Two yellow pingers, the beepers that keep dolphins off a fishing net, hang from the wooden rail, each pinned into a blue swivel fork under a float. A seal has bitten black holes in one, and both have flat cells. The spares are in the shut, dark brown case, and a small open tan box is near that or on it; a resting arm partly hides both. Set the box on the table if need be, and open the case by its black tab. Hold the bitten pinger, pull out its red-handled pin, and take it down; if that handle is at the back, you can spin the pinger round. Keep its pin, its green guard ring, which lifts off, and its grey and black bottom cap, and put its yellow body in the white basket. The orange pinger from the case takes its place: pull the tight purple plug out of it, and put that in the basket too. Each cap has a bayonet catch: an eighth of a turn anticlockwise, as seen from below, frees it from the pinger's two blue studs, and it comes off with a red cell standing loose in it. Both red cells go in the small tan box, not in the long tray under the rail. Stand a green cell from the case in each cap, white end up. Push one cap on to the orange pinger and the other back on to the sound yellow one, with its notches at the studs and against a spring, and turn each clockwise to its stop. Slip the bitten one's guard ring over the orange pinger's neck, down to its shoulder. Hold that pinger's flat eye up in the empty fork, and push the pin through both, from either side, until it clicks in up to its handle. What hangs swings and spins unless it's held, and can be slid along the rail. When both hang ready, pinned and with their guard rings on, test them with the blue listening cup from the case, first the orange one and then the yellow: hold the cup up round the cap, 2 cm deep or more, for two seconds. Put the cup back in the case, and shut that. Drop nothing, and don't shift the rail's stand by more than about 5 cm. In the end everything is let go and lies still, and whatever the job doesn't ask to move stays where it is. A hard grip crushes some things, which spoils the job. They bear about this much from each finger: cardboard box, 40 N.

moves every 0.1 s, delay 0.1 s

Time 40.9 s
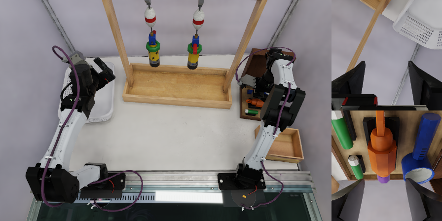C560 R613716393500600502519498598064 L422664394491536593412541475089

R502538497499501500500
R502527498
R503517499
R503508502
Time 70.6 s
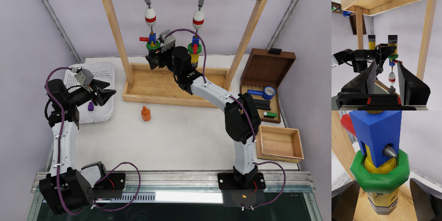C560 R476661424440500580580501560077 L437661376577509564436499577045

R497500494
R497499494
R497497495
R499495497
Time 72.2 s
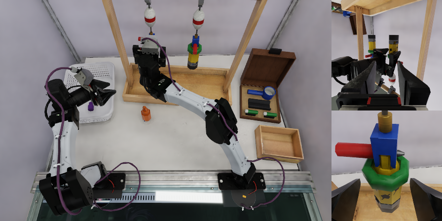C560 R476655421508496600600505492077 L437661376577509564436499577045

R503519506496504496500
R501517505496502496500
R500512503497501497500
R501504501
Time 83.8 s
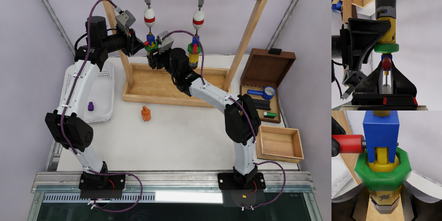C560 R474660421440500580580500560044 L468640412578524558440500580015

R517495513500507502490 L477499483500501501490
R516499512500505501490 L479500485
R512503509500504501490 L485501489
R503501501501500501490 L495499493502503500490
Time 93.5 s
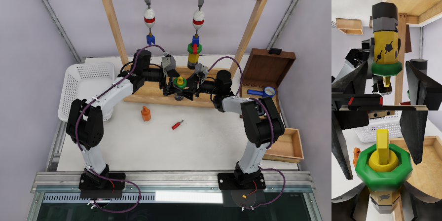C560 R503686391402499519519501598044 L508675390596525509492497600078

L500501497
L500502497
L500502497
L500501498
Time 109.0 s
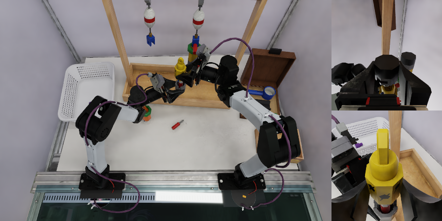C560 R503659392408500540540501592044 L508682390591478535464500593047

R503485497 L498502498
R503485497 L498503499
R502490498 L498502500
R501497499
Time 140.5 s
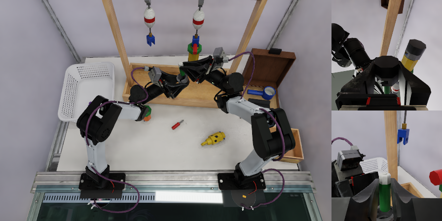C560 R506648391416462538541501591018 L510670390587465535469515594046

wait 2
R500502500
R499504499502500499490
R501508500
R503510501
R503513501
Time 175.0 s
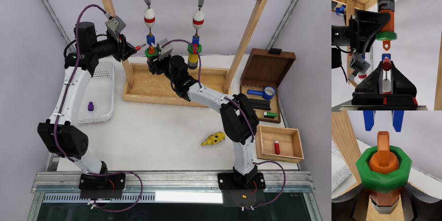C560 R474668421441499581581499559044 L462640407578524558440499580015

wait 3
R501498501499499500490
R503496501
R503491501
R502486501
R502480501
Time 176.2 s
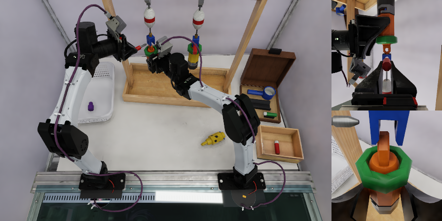C560 R474664420439499579579499561044 L462640407578524558440499580016

R509490508 L503500504500497499490
R509492509 L506500504
R507491508 L507501503
R504491505 L504503502
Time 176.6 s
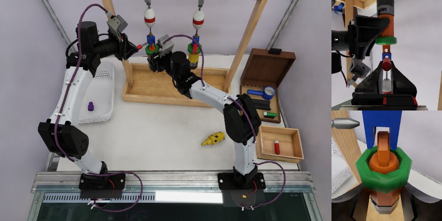C560 R475664421439500579579499561044 L464639408577523560439499579016

R501491503 L502504501
R501491503 L499505502
R502491503 L499505501
R502492503 L499505501
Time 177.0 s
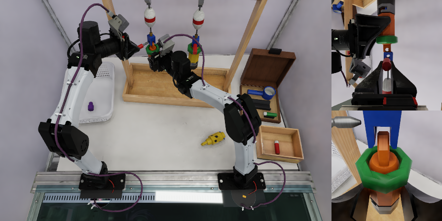C560 R475662421439499579579499561044 L464639408577522560438499579016

R502495503 L499505501
R502499502 L499505501
L499505500
L499505500
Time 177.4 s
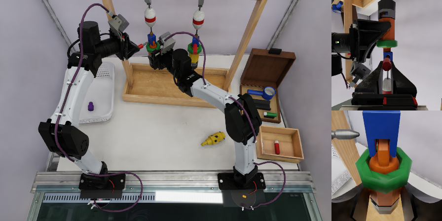C560 R476661422439498579579499561044 L464639408576523560438499579016

L499503500
hold
hold
hold
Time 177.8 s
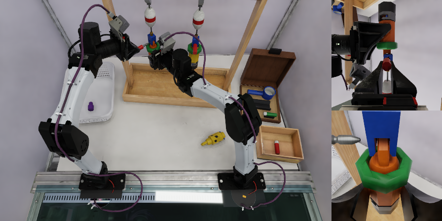C560 R476661422439499579579499561044 L464640408576523560438500579016

R499499501 L499499502
R498497502 L498498504500500499490
R498497502 L498498504
R498498502 L499497503
R499503501 L503494501
R499506501 L505492501
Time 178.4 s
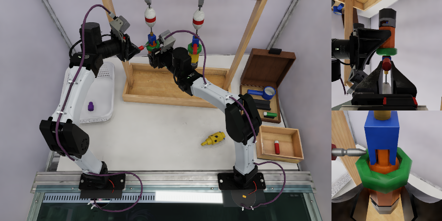C560 R476659422439497579579499561044 L464642409576524560438501578016

R499505501 L507492502
R499504501 L507492504
R499504501 L507493504
R499502501 L507492504503501499490
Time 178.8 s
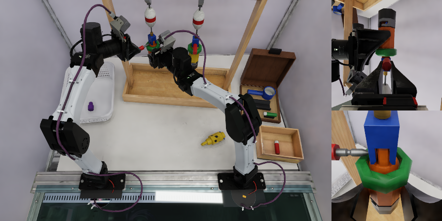C560 R476659422439498579579499561044 L465643410576525560438502578016

R499501501 L505491502503501499490
L504490501503501500490
R499501501 L504490500503501500490
R498502500 L504490500503501500490
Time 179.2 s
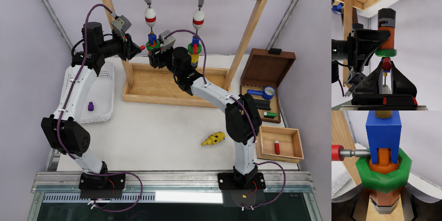C560 R476659422439499579579499561044 L465643411576524560438502578016

R498502500 L504490499503501500490
R498501500 L503491499
R498502501 L503494499
R499502501 L501497499
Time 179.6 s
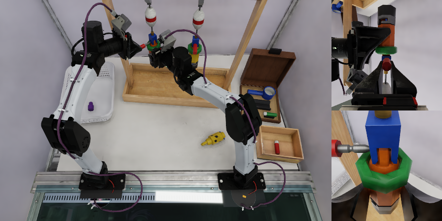C560 R476659423439498579579499561044 L466641411577523560439501579016

R499503501
R499503501
R499503501
R499503501
R499503501
R499503501 L502499503
R499503501 L506499504
R495503497500498500490 L509498507
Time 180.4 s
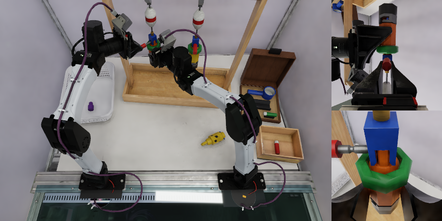C560 R476659423439498579579499561044 L467640411577522560439500579016

R491502494500496499490 L511500508500501500490
R488501491500495499490 L513500509
R485501489500494499490 L514498508501501499490
R484501488500494499490 L514498508
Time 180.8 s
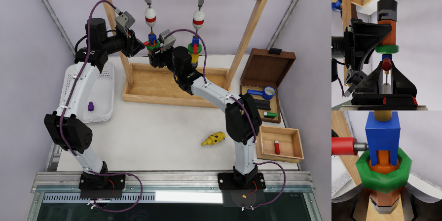C560 R476659423438498579579499562044 L470640413578522559440500580016

R483501487500493499490 L513497507
R484501488500493499490 L511497505
R486501489500494499490 L508497503
R485501488500494499490 L507498502
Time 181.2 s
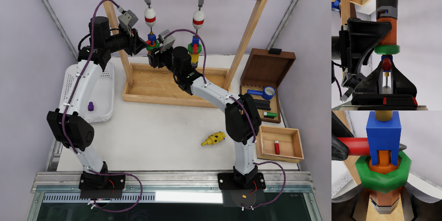C560 R475659422438498578579500562044 L472640415578522559439500580016

R485501488500494499490 L507497502
R490501492500496499490 L505498502
R496501496500498499490 L502498502500499499490
R498501498 L501499502
R501501500500500499490 L500499501
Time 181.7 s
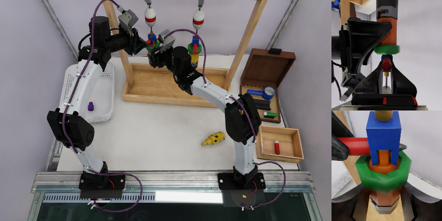C560 R475659423438498579579500562044 L472640415577522559439500579016

hold
hold
hold
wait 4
L501500501
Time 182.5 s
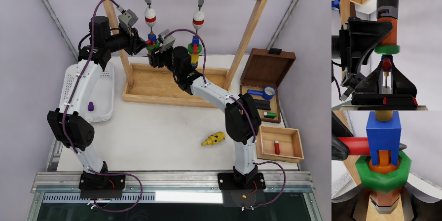C560 R475659423438498579579500562044 L472640415577522559439501579016

R501501499 L501501500
R501502499500500500534 L501501500500500500525
R500502499500500500534 L501501499500500500525
R500502499500500500529 L500501499499500501522
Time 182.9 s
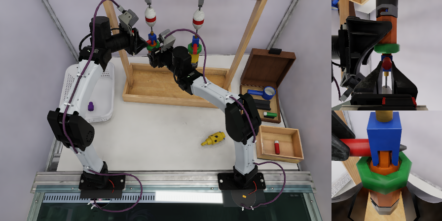C560 R475658423438497578578500562075 L472639416577520560439499579038

R501506499 L499505497
R502507500 L498507496496500501500
R502507500498501498500 L498507496496500501500
R502507500498501498500 L498507496496500501500
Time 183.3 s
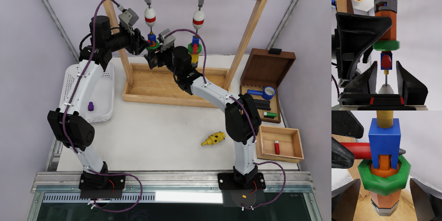C560 R475657422438496578578499563077 L472639416577519561439498579039

R502509500 L498507496496500501500
R502510500499501500500 L498506496497500501500
R512510488 L484498486499501501500
R523510475 L469490475501501500500
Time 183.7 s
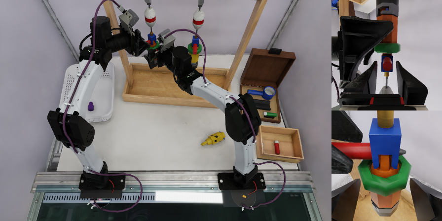C560 R475658422437496578578499563077 L472640415577522560439500579039

R533509463 L472486471508499499525
R537495458501500501500 L478481472516496498525
R542489458503499502500 L507489476523495495517
R546493459502498502500 L527498484527494492500
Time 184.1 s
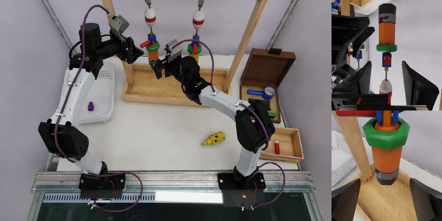C560 R485660409437499578578499563077 L464640406574519564435497576064

R553501462502497502500 L542510487525494489500
R560504466502496502500 L545512489524493486500
R564501477505496504493 L542508489523492482500
R563497485507495506493 L539504487522492479500
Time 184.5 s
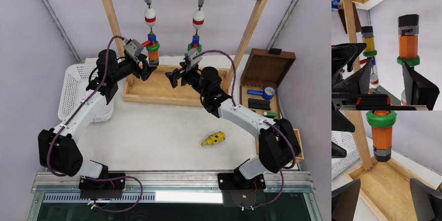C560 R503658396436495577577499564076 L481655398575506566435491575064

R562498501509496508494 L538500486521492475500
R561504512508497508500 L537500486519492473500
R546511521504499507500 L540517487513494475500
R531515525501500506500 L541532485507496477500
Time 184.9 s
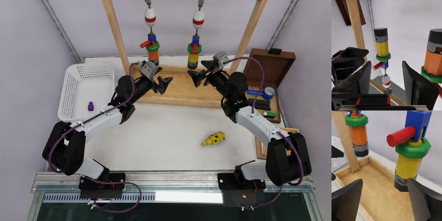C560 R526655399439482577579496561070 L496665392573486567432494573064

R507518528497499504500 L527525490503497485500
R492518530495499502500 L512513494501498492500
R485509532495500502500 L497491500503498494500
R484501532497501502500 L493485502504497494500
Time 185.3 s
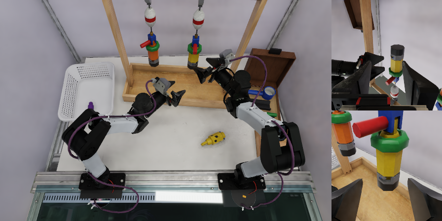C560 R526658407439482577578497562070 L506677388573484566433499574064

R480501529497500502500 L494488502503498495500
R481506530496501502500 L494489502503498496500
R489511524495502501500 L494490501503498496500
R496513517494502501500 L494491501503498496500
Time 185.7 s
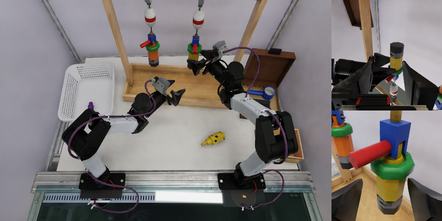C560 R519655413437479574577496564070 L505676388573482566433499574064

R502515511494503501500 L494492501502498497500
R503514510494503501500 L495495501
R503514510494503501500 L497498501
R503514510494503501500 L498498500
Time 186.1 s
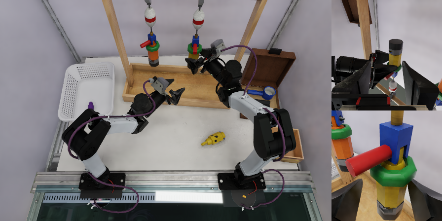C560 R519655414437479575577497564070 L504674388571479567431500573064

R502514509494502501500 L499498500
R502512506495502500500
R501507503497501500500
hold
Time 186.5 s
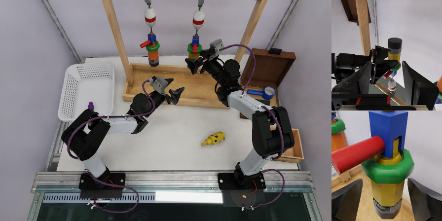C560 R519659416439483577578500562070 L504673388571478567431500572064

R501498500 L500502500
R500497500 L501502500
R501498500
hold
hold
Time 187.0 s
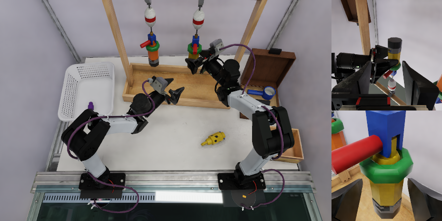C560 R519658416439483577578500562070 L504673388571478567431500572064

L500502500
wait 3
R499499499501499500460
R499499499501499500460
R499499499501499500472
R499499499501499500487
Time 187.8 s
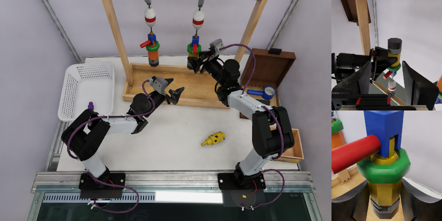C560 R519658416439483577578500562044 L504674388571479567431500572064

R499499499501499500486
R499499499501499500486
L509502510500508500500
L519504520499515501500
L524504535499517501500
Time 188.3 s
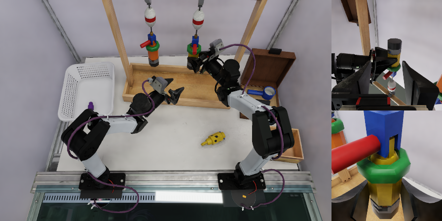C560 R519658416438483577578500563044 L504674391572479566433500574064

L528505541499518501500
L526505537499516501500
L524505534499513501500
L526502526499509501500
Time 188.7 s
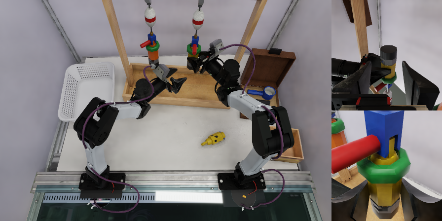C560 R519658416438482577578500563044 L509674405579479557441500581064

L529499521499507501500
L530498515499505501500
L530498513499504501500
L530498511499503501500
